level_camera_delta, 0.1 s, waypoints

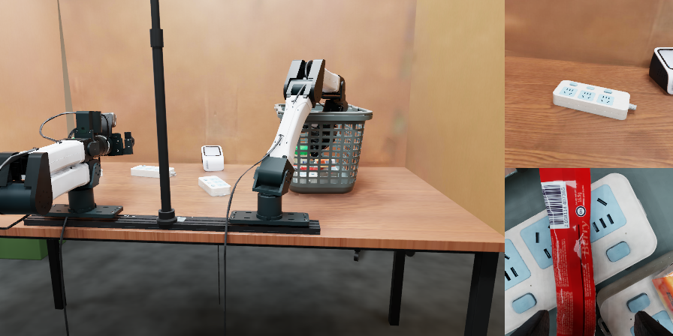R 228 267 1368, -22 96 19, 50 -6 86, 44. L -431 204 1238, 7 10 99, 99 -8 -6, 97. Camera 381, 0 22 97, 100 0 0

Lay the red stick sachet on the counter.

R497506497498501503500 L500500500
